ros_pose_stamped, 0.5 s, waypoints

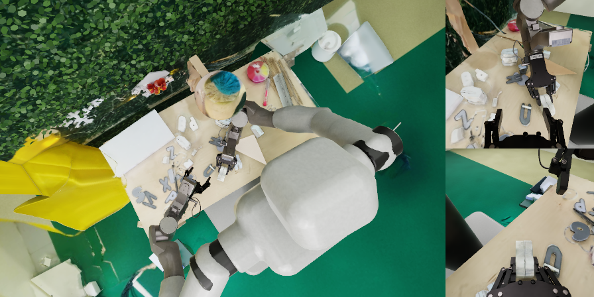R 212 56 36, -51 64 -58, 78 62 0, 27. L 241 149 146, 38 -76 -52, -90 -45 0, 70. Camera 102 138 1341, 15 -10 -98, -56 -83 0
right_pose: {position: {x: 0.2123, y: 0.0563, z: 0.0363}, orientation: {x: -0.385, y: -0.799, z: -0.200, w: 0.415}}
right_gripper: {position: 0.0275}
left_pose: {position: {x: 0.2415, y: 0.1494, z: 0.1465}, orientation: {x: 0.741, y: -0.461, z: 0.416, w: 0.255}}
left_gripper: {position: 0.0702}

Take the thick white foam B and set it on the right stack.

right_pose: {position: {x: 0.2274, y: 0.0376, z: 0.0782}, orientation: {x: -0.483, y: -0.742, z: -0.253, w: 0.389}}
right_gripper: {position: 0.0163}
left_pose: {position: {x: 0.2247, y: 0.1167, z: 0.1247}, orientation: {x: 0.716, y: -0.495, z: 0.406, w: 0.280}}
